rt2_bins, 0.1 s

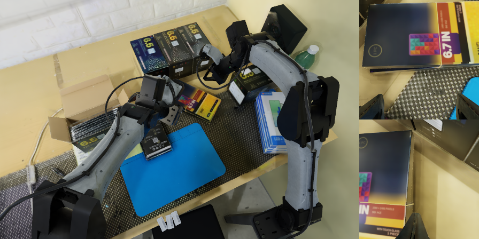R 532 -234 93, 31 51 -80, 68 -71 -18, 0. L 449 -68 95, 41 -49 -77, -76 -64 0, 66. Camera 107 16 701, 42 -14 -90, -32 -95 0

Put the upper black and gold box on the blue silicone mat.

0 130 128 126 128 127 127 255 128 128 126 128 128 128 88
